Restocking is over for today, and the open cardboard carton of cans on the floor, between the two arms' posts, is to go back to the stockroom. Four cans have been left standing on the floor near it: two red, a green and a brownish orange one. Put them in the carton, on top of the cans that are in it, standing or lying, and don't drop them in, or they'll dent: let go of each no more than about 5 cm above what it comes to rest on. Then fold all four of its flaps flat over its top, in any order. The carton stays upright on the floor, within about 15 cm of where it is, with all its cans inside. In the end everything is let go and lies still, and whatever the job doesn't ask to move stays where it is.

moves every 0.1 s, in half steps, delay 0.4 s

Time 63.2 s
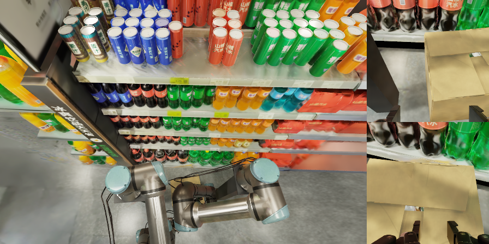C563 R510910291489587547598500522025 L472899251500579561600499502087

R487554523
R495538511
R497524506
R500514502
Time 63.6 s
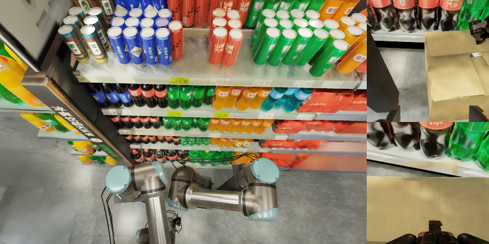C563 R503917302492590543598500517000 L472899251500579561600499502087

R500506502
R502486500
R502464498
R511434489500502500521
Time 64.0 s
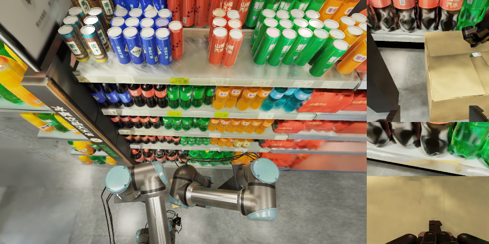C563 R502921303492590542599500517000 L472899251500579561600499502087

R516406482502502500521
R537396464504502500540
R555392448506500501540
R571408434508500503540
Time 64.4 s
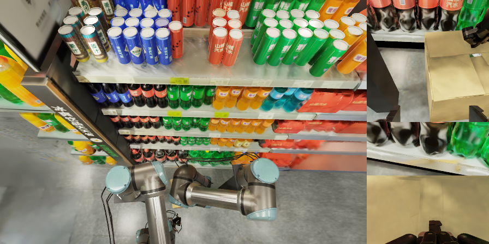C563 R503919303493590542599500517000 L472899251500579561600499502087

R582422424508500503540
R577444429508500503540
R568460436506500503540
R548474456504500500534
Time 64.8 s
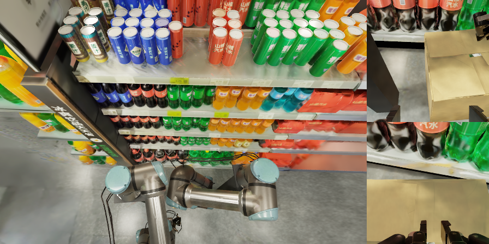C563 R508908299493590543599500516036 L472899251500579561600499502087

R530484473504500500526
R516488486502500500513
R507492493502500500507
R502492496
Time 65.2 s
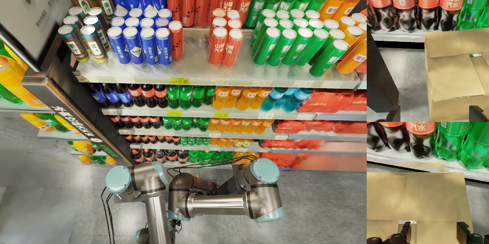C563 R517902290492589546599500516075 L472899251500579561600499502087

R500494498
R500494498
R500496500
hold
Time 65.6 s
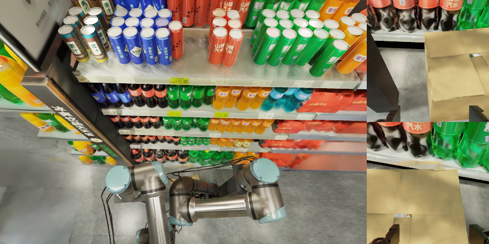C563 R519902289492588546599500516088 L472899251500579561600499502087

hold
hold
hold
hold
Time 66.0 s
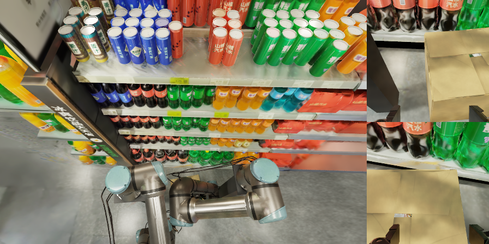C563 R519901288492588547599500516088 L472899251500579561600499502087

hold
hold
hold
hold
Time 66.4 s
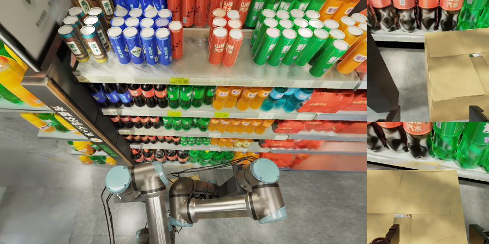C563 R519901288492588547599500516088 L472899251500579561600499502087

hold
hold
hold
hold
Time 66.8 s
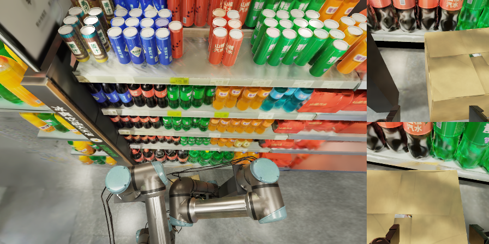C563 R519901289492588547599500516088 L472899251500579561600499502087

hold
hold
hold
hold
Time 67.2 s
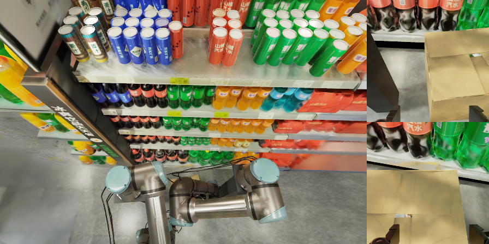C563 R519901289492588547599500516088 L472899251500579561600499502087

done
